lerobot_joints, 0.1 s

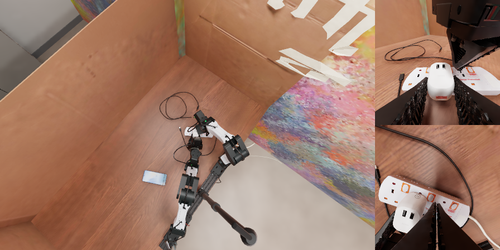R joints -17 87 48 -44 0 15, 256 -343 55, 14 -7 -99, -55 -84 -2, 0. L joints -66 139 68 57 -11 -1, 264 -283 46, 55 -81 -23, -83 -56 -2, 44. Camera 137 -11 1314, 17 -23 -96, -79 -61 1
{"right_j1.pos": -17.5, "right_j2.pos": 87.2, "right_j3.pos": 48.2, "right_j4.pos": -44.4, "right_j5.pos": 0.4, "right_j6.pos": 14.8, "right_grip.pos": 0, "left_j1.pos": -66.2, "left_j2.pos": 139.1, "left_j3.pos": 68.3, "left_j4.pos": 57.1, "left_j5.pos": -10.9, "left_j6.pos": -0.7, "left_grip.pos": 45}

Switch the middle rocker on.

{"right_j1.pos": -15.9, "right_j2.pos": 89.5, "right_j3.pos": 50.5, "right_j4.pos": -44.5, "right_j5.pos": 0.8, "right_j6.pos": 16.7, "right_grip.pos": 0, "left_j1.pos": -66.1, "left_j2.pos": 139.2, "left_j3.pos": 66.9, "left_j4.pos": 56.2, "left_j5.pos": -9.8, "left_j6.pos": -1.0, "left_grip.pos": 26}
